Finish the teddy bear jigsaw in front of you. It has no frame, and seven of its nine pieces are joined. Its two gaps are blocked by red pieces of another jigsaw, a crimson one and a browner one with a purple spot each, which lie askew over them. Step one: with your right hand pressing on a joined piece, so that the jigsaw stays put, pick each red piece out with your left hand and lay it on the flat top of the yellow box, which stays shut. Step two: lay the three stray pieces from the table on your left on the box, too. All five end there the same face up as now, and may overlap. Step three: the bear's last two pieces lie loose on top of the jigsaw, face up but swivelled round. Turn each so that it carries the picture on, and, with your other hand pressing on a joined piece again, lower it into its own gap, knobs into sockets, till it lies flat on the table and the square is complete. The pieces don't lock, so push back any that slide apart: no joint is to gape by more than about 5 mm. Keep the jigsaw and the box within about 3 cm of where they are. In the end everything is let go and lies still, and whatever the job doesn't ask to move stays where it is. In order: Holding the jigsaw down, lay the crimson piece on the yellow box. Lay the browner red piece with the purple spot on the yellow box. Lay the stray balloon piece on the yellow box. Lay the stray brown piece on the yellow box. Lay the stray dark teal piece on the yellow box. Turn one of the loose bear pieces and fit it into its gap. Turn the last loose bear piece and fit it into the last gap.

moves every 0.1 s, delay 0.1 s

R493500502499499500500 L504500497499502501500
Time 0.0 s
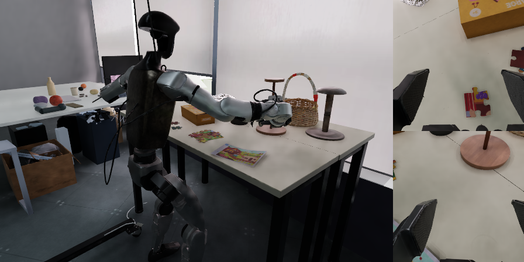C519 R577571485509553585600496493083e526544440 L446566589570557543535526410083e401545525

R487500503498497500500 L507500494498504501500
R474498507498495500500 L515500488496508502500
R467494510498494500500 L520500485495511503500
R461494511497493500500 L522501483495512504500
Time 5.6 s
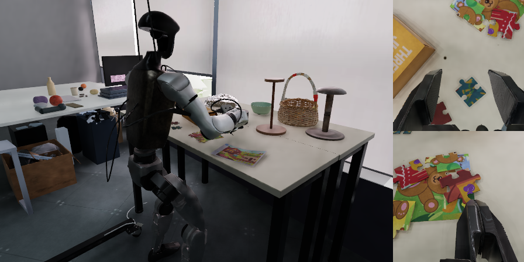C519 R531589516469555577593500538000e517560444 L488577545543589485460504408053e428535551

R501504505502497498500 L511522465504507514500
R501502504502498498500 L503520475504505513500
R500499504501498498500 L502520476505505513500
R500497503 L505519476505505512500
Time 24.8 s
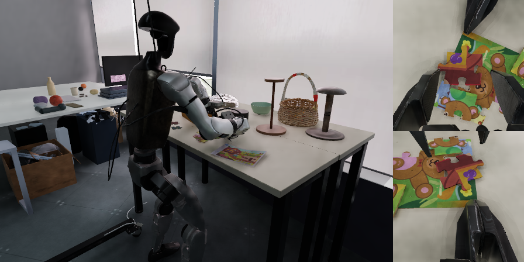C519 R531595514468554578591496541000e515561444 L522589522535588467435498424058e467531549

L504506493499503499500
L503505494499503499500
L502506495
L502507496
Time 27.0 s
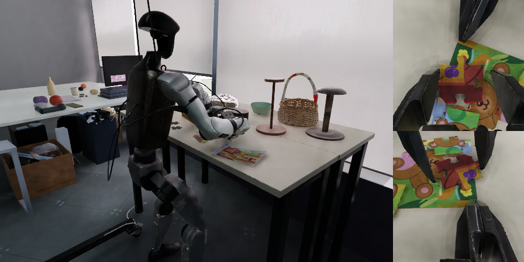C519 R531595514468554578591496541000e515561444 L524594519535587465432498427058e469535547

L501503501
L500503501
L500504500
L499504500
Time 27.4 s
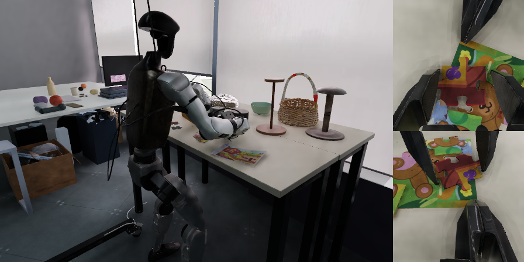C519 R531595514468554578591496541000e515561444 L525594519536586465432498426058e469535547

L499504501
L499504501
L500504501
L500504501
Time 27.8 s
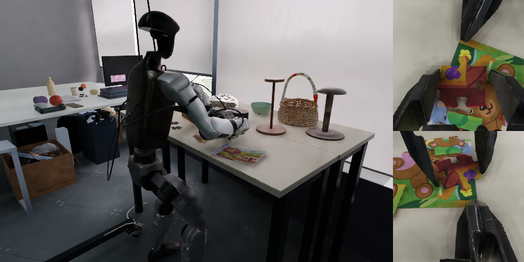C519 R531595514468554578591496541000e515561444 L525595519536586465432498426058e469536547

L499504501
L498505501
L500500500500500500500
hold
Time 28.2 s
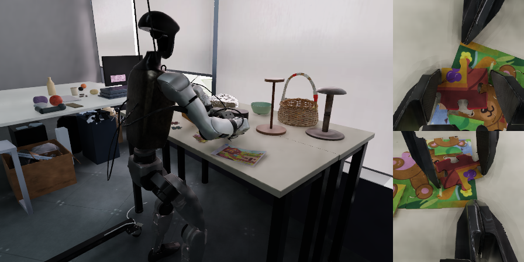C519 R531595514468554578591496541000e515561444 L525595519537586464432499427058e469536547

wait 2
L499501501
L499502501
L499502501500500500495
L499501501500500500495
L499501501500500500495
L499502502501500500495
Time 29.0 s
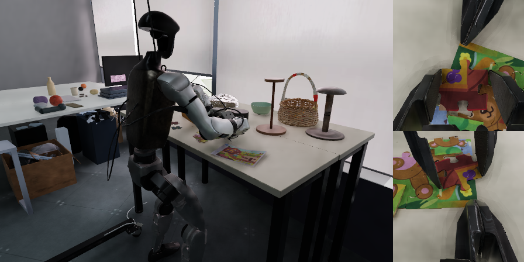C519 R531595514468554578591496541000e515561444 L525595519537586464432498427053e469536547

L499502502501499500495
L499502502501499500495
L499502502501499501495
L499502502501499501508
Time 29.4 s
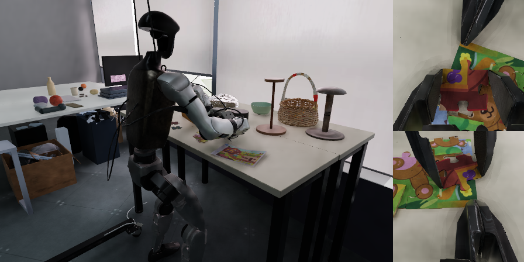C519 R531595514468554578591496541000e515561444 L526595519537586464432499427052e469536547

L500500502
L501499501
L501497501
L502494501
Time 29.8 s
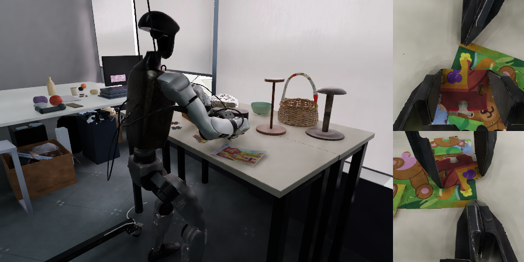C519 R531595514468554578591496541000e515561444 L526595519536586465432499427052e469536547

L501489501
L502485502
L497472512499497499500
L494460522499494499500
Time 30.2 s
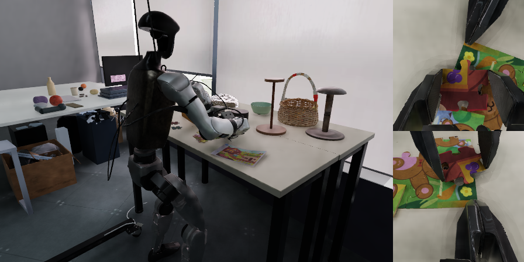C519 R531595514468554578591496541000e515561444 L526591521537587466433499425052e468532548

L490452533499491499500
L488452535499491500500
L488464536499490500500
L489476534499491500500
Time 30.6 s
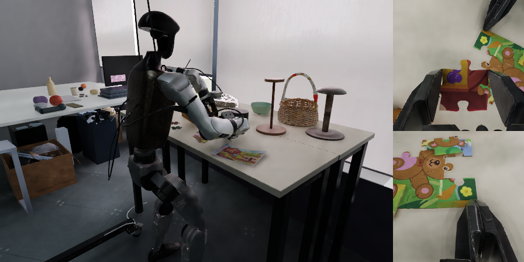C519 R531595514468554578591496541000e515561444 L522575536542587472444500417052e461524553

L492486526499493500500
L493491530500493499500
L493495536501491499500e487503503
L495497532501492498500e489504503
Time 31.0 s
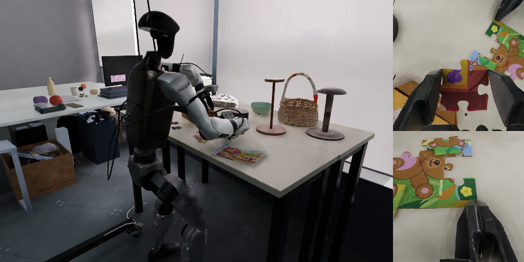C519 R531595514468554578591496541000e515561444 L518572546543587475452499412052e456521554

L494497533501491499500
L493495537501490498500
L493497533501492499500
L492499534501492499500
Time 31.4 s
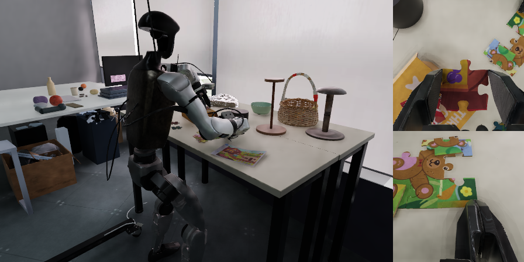C519 R531595514468554578591496541000e515561444 L516572558547586480462500408052e453522555

L491499538501491500500
L492499534501491500500
L491500534501491500500
L491501532501492500500
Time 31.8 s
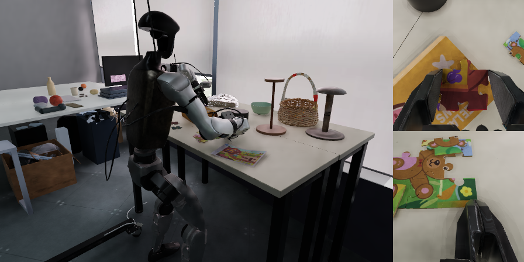C519 R531595514468554578591496541000e515561444 L513571568548586485470500404052e452522555

L491501532501492500500
L494501522501495500500
L494504518501496500500
L495507515501496501500
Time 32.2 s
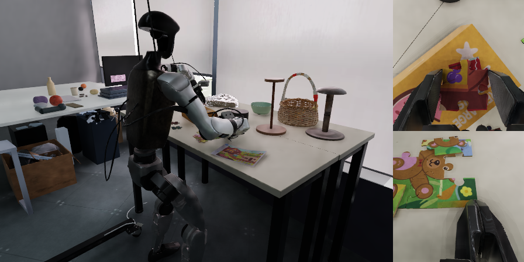C519 R531595514468554578591496541000e515561444 L511572577550586489477501403052e453523555

L495508515501496501500
L495506513501497501500
L495506512500497500500
L496505510
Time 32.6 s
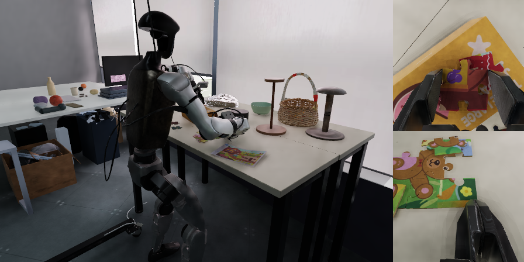C519 R531595514468554578591496541000e515561444 L510574581550586491481501402052e454524555

L496505509501498501500
L497505507
L497508505
L497506503
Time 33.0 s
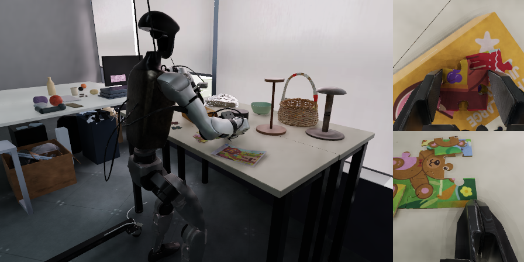C519 R531595514468554578591496541000e515561444 L510576582550586492482501402052e455525554

L497503503
L497501502
L497501502
L497501502
L497501503
L497501502
L497501502
L497501502
L497501502
L497501503
L498501502
L498501501
L499501501
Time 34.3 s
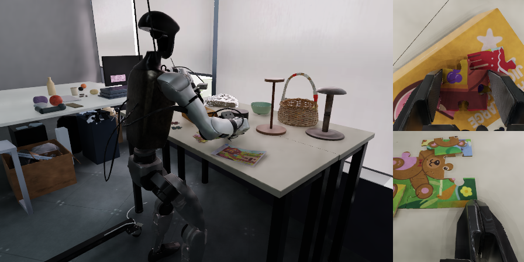C519 R531595514468554578591496541000e515561444 L510576583550586492482502402052e455526554

hold
L498501502
hold
hold
L499501501
L498501501
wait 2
L499504501
L499508501
L500507501500499500514
L500503501500499499512
L501500501500500499506
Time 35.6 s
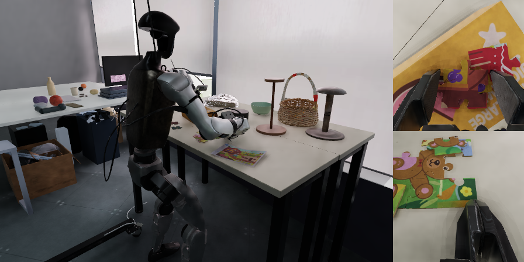C519 R531595514468554578591496541000e515561444 L509579583549587493483502402063e455527554

hold
L502499499
L501499500
L500495499
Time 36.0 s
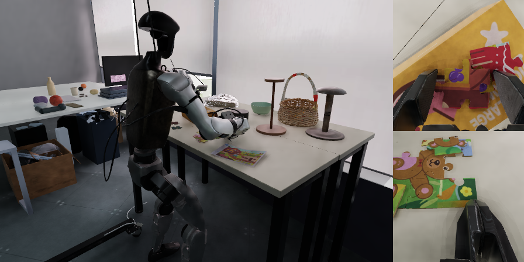C519 R531595514468554578591496541000e515561444 L509579583549587493483502402063e455527554

L499492499
L487487499500506503500
L476483499501511505500
L465489500503515508494
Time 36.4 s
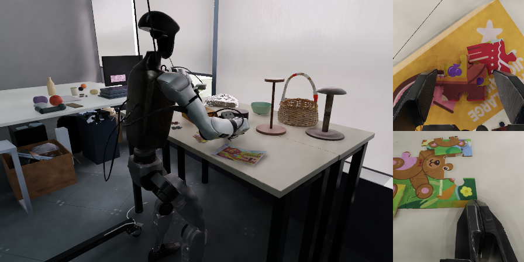C519 R531595514468554578591496541000e515561444 L504575584547588491478501402063e452525555

L461496497503517509494
L471500496503515507500
L469502497503515507500
L464502498503516508500
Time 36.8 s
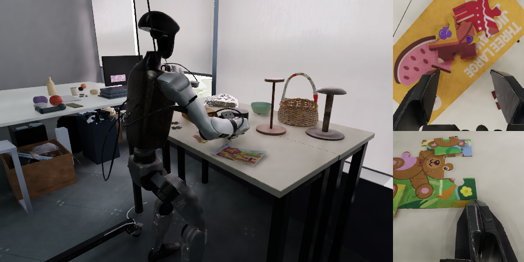C519 R531595514468554578591496541000e515561444 L492574583537592487462502408058e445521555

L468501498503514507500
L468502498504515507500
L464502498504516507500
L468502499504514506500
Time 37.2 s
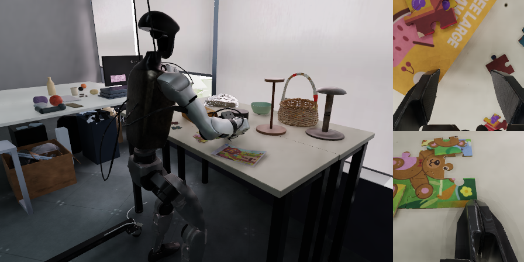C519 R531595514468554578591496541000e515561444 L479573584526595486446503416058e438520555

L468502498504515506500
L464503498505516507500
L467502498504514506500
L469509498504514505500
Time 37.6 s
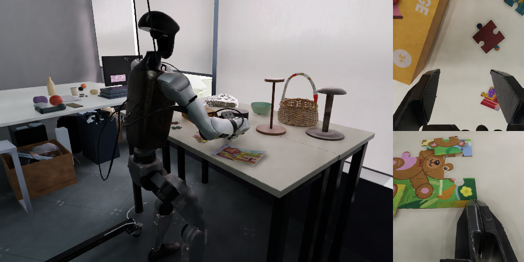C519 R531595514468554578591496541000e515561444 L467574584517598488433503426058e432518553

L468516499505514505500
L467518500505514505500
L469520499505514504500
L468523500505513504500
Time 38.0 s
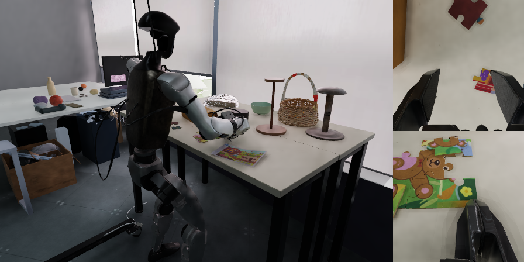C519 R531595514468554578591496541000e515561444 L457579583510599491421503439058e428518552

L467524501506512504500
L476517501504509503500
L479515501504507503500
L480515502504505503500
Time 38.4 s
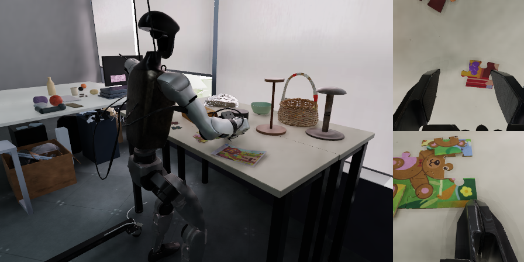C519 R531595514468554578591496541000e515561444 L448586583506600496414503450058e426518551

L480515501503505503500
L482512501502504502500
L484510502502503502500
L487509501502503502500
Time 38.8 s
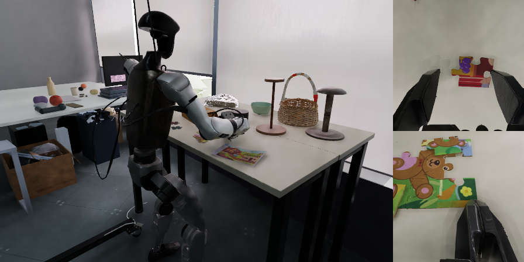C519 R531595514468554578591496541000e515561444 L443590584504600500411504455058e425519551

L488508500501502502500
L490506500
L491507500500500502500
L491508500
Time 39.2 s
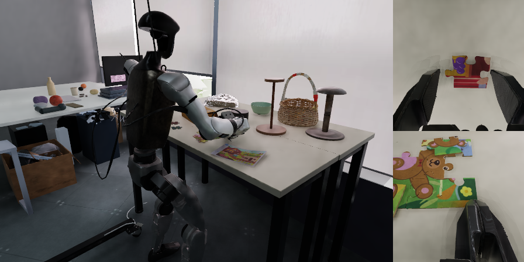C519 R531595514468554578591496541000e515561444 L442592584504600501409504458058e425520551

L491509500501500502500
L492507500
L493504500
L494503499
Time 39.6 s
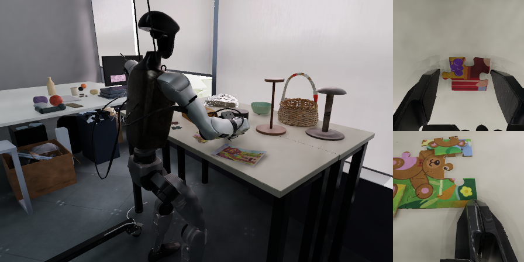C519 R531595514468554578591496541000e515561444 L441594584504600502409504459058e426520551

L494502499
L494502499
L494502499
L494502499
L494502499
L494502499
L494502500
L494502500
L493502500
L493502500
L493502500
L493502500
L493502500
L493502500
L493502500
L493502500
L493502500
L493502500
L493502500
L493502500
L493502500
L493502500
L493502497499498502500
L493503494499497503500
L493504493499497503500
L493504495499497503500
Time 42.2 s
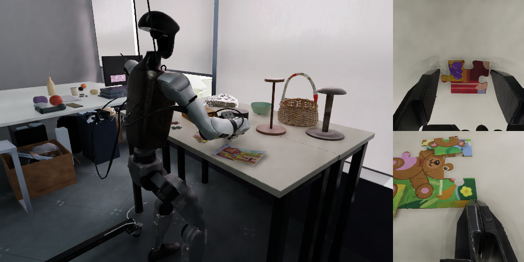C519 R531595514468554578591496541000e515561444 L441595582503600501409503459058e425520551

L493504498500498502500
L493504499
L494504499
L493504500
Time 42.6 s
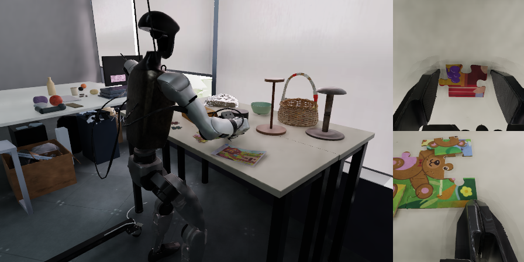C519 R531595514468554578591496541000e515561444 L441596582503600501409503458058e425520551

L494505499
L493505500
L500500500500500500500
hold
hold
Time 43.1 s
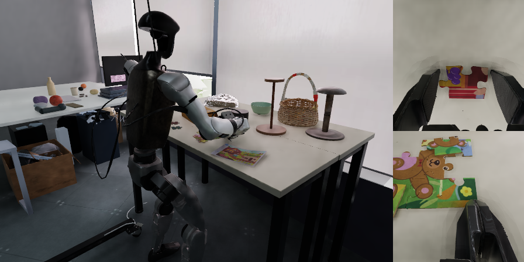C519 R531595514468554578591496541000e515561444 L441596582503600501409503458058e425520551

L498501500
L497501500
L497502500
L497502499
L497502499500499501495
L497502499500499501495
L497502499500499500495
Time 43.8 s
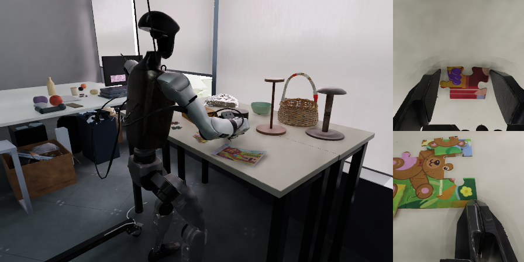C519 R531595514468554578591496541000e515561444 L441596582502600501409502459054e425520551

L498502499500500500495
L498502499500500500495
L498502499500500500495
L498502499500499500495
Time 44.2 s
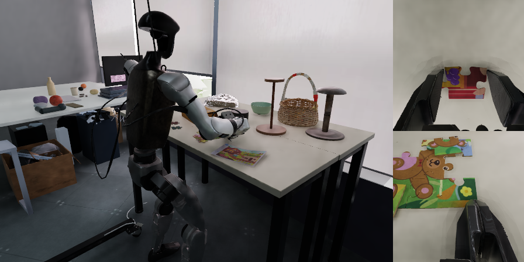C519 R531595514468554578591496541000e515561444 L441596582503600501409503459047e425520551

L498502499499499500495
L498502499499499500495
L498502500500499500495
L498501501500499500508
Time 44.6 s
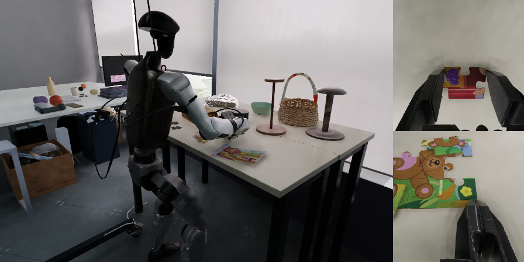C519 R531595514468554578591496541000e515561444 L441596582503600501409503459046e425520551

L499500502
L499497502
L499494503
L500490501
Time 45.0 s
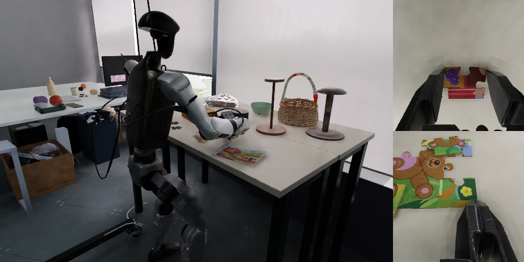C519 R531595514468554578591496541000e515561444 L442595582503600501409503459046e425520551

L499486502
L511474497
L524463492
L537456488
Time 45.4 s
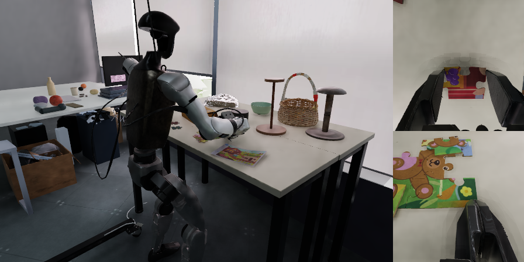C519 R531595514468554578591496541000e515561444 L445587582503600502409504459046e424517550

L543456485
L543466485
L540477487
L532487489499499501500
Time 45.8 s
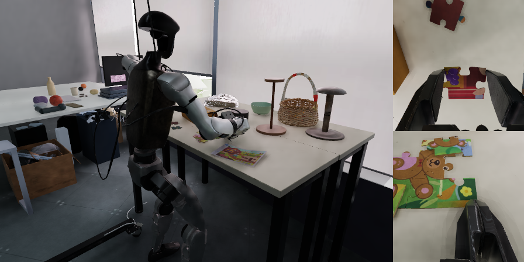C519 R531595514468554578591496541000e515561444 L460574578502600502409503459046e425514550

L533492490
L536496490
L531498492
L531498493
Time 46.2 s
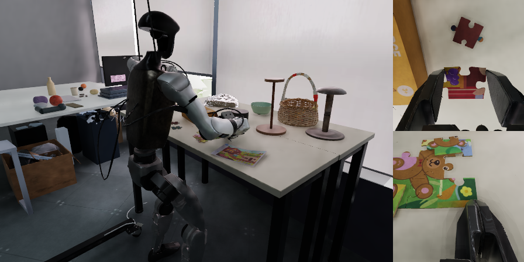C519 R531595514468554578591496541000e515561444 L472573574501600500409501459046e431516553

L535497492
L532497493
L531497496
L534497495
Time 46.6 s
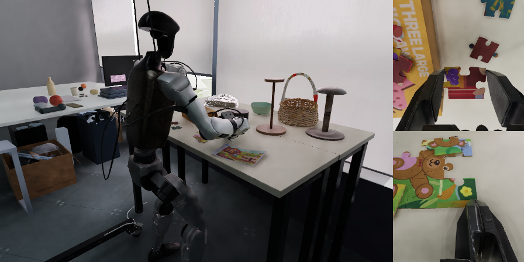C519 R531595514468554578591496541000e515561444 L482573571500600500409500459046e440518555

L532496494
L531496496
L533497495
L533498495
